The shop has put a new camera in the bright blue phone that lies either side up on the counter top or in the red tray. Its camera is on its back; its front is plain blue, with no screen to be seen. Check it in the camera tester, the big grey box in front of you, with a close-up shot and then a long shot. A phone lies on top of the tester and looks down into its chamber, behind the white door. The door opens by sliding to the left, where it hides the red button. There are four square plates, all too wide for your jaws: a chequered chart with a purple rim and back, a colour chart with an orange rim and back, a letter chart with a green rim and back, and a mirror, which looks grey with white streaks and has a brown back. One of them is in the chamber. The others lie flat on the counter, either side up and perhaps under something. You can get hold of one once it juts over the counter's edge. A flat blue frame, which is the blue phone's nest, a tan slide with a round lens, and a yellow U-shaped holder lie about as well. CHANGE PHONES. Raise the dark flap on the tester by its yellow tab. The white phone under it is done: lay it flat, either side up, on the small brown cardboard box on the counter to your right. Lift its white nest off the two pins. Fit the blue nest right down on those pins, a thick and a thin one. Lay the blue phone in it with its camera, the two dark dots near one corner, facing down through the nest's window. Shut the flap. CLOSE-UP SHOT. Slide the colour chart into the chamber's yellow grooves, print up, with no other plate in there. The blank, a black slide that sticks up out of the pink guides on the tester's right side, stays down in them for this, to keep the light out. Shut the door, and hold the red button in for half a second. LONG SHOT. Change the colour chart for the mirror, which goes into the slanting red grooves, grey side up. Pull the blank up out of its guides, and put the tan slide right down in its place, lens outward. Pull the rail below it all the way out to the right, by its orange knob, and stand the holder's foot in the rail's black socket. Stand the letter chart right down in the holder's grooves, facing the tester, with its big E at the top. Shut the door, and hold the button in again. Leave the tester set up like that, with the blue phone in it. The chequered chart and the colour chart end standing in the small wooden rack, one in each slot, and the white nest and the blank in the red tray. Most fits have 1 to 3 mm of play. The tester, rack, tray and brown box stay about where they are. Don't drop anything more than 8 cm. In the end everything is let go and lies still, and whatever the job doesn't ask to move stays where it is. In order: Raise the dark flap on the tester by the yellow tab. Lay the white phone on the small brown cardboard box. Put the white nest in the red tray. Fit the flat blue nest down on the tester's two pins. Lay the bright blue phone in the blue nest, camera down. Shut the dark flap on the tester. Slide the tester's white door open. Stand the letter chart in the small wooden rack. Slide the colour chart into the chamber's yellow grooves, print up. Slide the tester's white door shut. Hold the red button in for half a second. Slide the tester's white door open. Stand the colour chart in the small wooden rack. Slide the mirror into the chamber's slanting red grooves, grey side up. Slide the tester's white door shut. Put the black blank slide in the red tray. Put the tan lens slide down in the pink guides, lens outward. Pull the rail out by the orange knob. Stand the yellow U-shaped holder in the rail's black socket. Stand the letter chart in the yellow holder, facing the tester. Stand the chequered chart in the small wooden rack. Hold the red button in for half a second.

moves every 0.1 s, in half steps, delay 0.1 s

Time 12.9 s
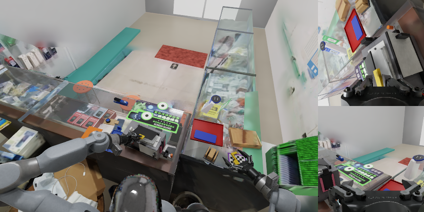C548 R596713359458526587590502543103e597731219 L475728395559566546449575457021e366651302

L523434572492498515500
L523444574494498513500
L517464558493498509500
L520470562493498509506
L525478569491498511506
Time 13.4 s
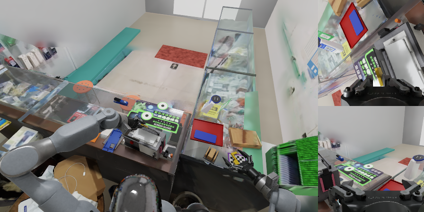C548 R596713359458526587590502543103e597731219 L481718408550577540441564451021e384639313

L524480564493498511500
L520490562493498509507
L520498560493498509506
L517502558493498509500
L511496537
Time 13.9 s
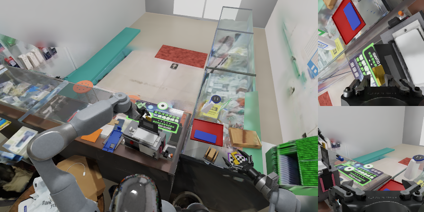C548 R596713359458526587590502543103e597731219 L487717422541585533434553446031e399638325

L508500531496498502505
L507506525497500504500
L511508525497500504500
L506504519
L506504517498498502500e507518521
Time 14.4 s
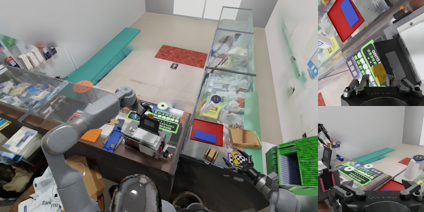C548 R596713359458526587590502543103e597731219 L489719427538587531433549445035e407639331

L504504514e502520520
L505504511498500500500
L505504509
L505506511498500502500
L505506511
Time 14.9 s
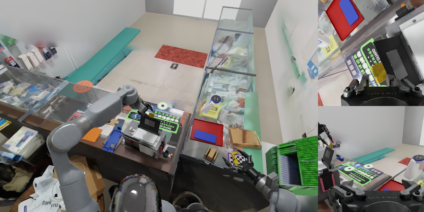C548 R596713359458526587590502543103e597731219 L489720430536588530432547444035e408642334

L503504508498500500500
Le495514511
Le493512509
hold
hold
